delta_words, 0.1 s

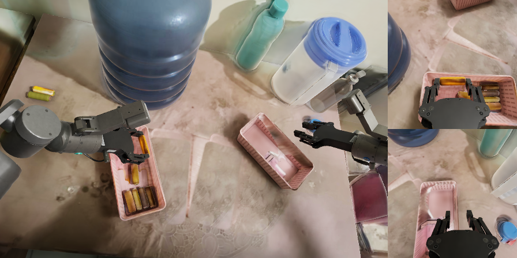R 430 572 286, -47 71 53, 74 -1 67, 34. L -7 605 218, 67 71 22, 32 0 -95, 55. Camera 706, 19 89 41, 98 -21 0

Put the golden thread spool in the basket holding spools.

R right 0 tipaway 0 open 1 L left 1 down 5 tipaway 0 close 41
